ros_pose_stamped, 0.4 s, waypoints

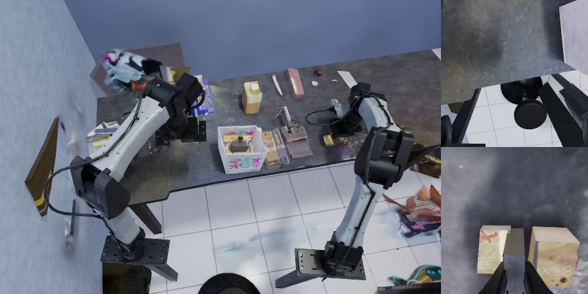R 463 -385 45, 13 5 -99, 23 -97 -1, 14. L 288 164 220, 11 -6 -99, 11 -99 7, 98. Camera -142 26 927, 51 3 -86, 7 -100 0
right_pose: {position: {x: 0.4625, y: -0.3851, z: 0.0445}, orientation: {x: -0.991, y: -0.116, z: -0.068, w: 0.015}}
right_gripper: {position: 0.0139}
left_pose: {position: {x: 0.2883, y: 0.1637, z: 0.2199}, orientation: {x: 0.996, y: 0.059, z: 0.054, w: 0.031}}
left_gripper: {position: 0.0978}

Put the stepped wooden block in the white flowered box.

right_pose: {position: {x: 0.4627, y: -0.3848, z: 0.0835}, orientation: {x: -0.991, y: -0.115, z: -0.071, w: 0.016}}
right_gripper: {position: 0.0000}
left_pose: {position: {x: 0.2885, y: 0.1634, z: 0.2201}, orientation: {x: 0.996, y: 0.058, z: 0.054, w: 0.031}}
left_gripper: {position: 0.0982}
